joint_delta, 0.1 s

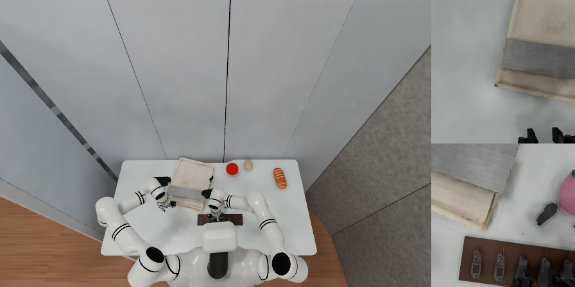R joints 85 115 -158 -54 81 64 64, 293 13 38, 1 1 -100, 12 -99 0, 29. L joints -47 -64 142 94 -78 -64 -53, 333 271 132, 11 0 -99, 1 -100 0, 28. Camera -83 1 1403, 55 1 -84, 0 -100 -1

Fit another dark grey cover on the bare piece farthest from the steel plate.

R474458492469498493464522
